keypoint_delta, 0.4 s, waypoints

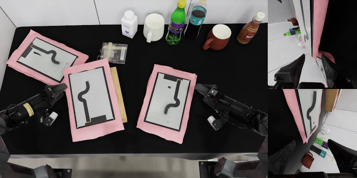R 252 781 305, -61 47 63, -50 -85 15, 100. L -282 773 315, 62 43 66, -46 88 -13, 52. Camera 857, -1 92 39, 100 1 0

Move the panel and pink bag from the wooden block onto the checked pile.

R500500500498496501502504499 L550505508502492501494509499
